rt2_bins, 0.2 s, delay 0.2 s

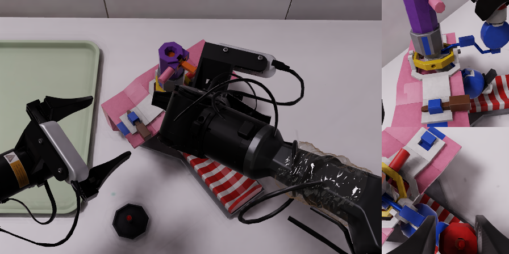R 325 -31 196, 51 -16 -84, -25 -97 3, 28. L 283 138 197, 60 -74 -31, -80 -59 -15, 98. Camera -28 -8 864, 43 2 -90, 2 -100 -1

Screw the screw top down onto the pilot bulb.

0 128 128 131 128 127 128 138 128 128 128 128 128 128 1
